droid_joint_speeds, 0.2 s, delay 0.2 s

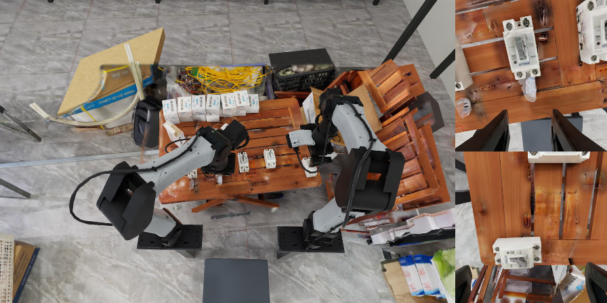R joints -4 92 70 -71 -7 -103, 270 -230 108, -4 13 -99, 99 15 -2, 97. L joints -42 82 57 -59 -6 -38, 207 72 96, 16 0 -99, -5 -100 -1, 37. Camera -136 36 883, 46 1 -89, 2 -100 0

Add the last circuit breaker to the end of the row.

[-0.07, 0.10, -0.36, 0.45, -0.01, -0.10, 0.00, 0.31, 0.37, 0.29, 0.19, 0.04, 0.47, 0.62]
